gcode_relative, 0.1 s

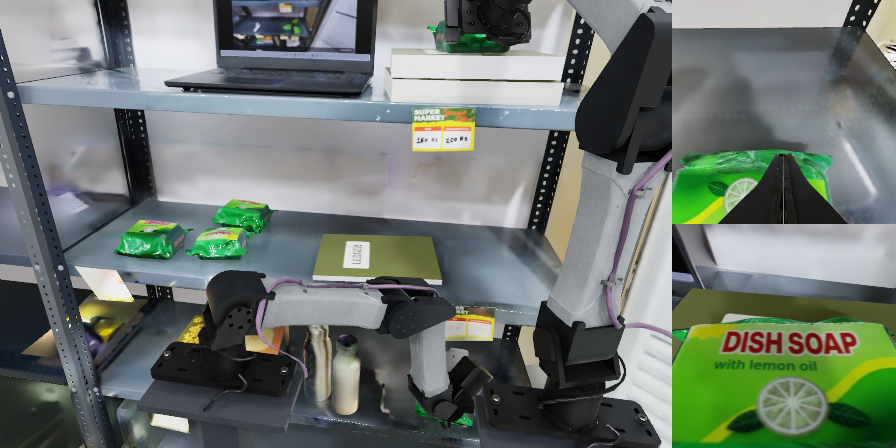R 400 -99 472, 86 19 -47, 22 -98 0, 84. L 374 -155 -292, 84 -15 -52, -13 -99 6, 0. Camera -458 0 498, 90 14 -42, 16 -99 2

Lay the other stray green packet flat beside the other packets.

T1 G91 G1 X-0.1 Y0.5 Z-0.5 A-0.1 B0.2 C0.2 S43.3
T2 G91 G1 X0.5 Y-0.1 Z0.4
